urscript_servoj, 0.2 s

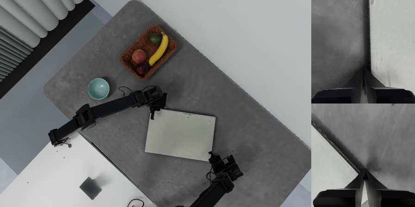R joints -17 129 98 -43 -24 7, 484 -381 20, 35 32 -88, -27 -87 -42, 0. L joints -26 142 120 -42 19 26, 496 10 13, 21 -46 -86, -83 -55 9, 0. Camera 382 -54 1199, 9 8 -99, 67 -75 0
servoj([-0.2937, 2.2478, 1.7150, -0.7518, -0.4247, 0.1140]) # right
rq_move(255) # right
servoj([-0.4458, 2.4775, 2.0869, -0.7348, 0.3266, 0.4589]) # left
rq_move(255) # left

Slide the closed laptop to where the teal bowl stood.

servoj([-0.2694, 2.1147, 1.5195, -0.7076, -0.4471, 0.1096]) # right
rq_move(254) # right
servoj([-0.4362, 2.4573, 2.0992, -0.8113, 0.3429, 0.5216]) # left
